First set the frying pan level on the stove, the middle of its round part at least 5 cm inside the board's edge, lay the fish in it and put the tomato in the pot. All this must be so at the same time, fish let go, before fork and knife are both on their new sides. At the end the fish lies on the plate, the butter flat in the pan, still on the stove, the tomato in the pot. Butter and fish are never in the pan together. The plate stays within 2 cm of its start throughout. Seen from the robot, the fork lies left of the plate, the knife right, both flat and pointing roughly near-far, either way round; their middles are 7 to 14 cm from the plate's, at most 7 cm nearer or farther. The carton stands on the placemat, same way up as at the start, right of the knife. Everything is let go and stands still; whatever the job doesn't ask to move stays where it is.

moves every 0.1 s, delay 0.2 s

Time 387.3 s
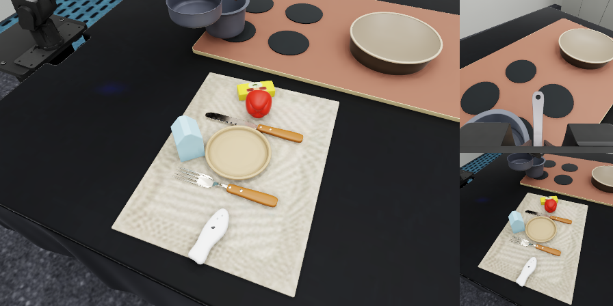C555 R505583415579552532540495408014

R543486499501504500490
R542487499501504501490
R541487499501504502490
R540490501501504502490
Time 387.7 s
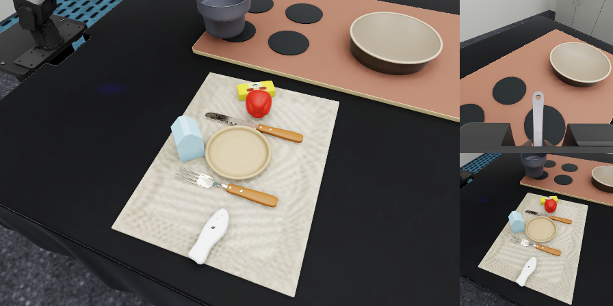C555 R520579415582549530537494407014

R539494502501504502490
R536498503501504503490
R531511503501504504490
R527523502501504504490
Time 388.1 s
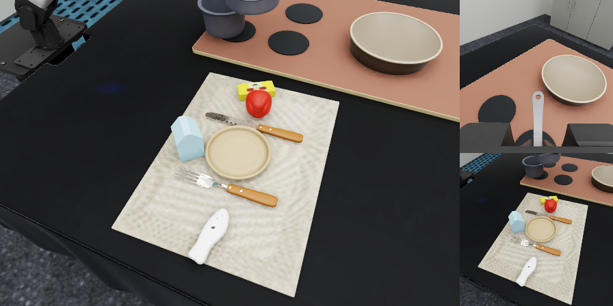C555 R536576415584548527535493406014

R520528501501504505490
R517534499501503504490
R515535498501503503490
R512525498
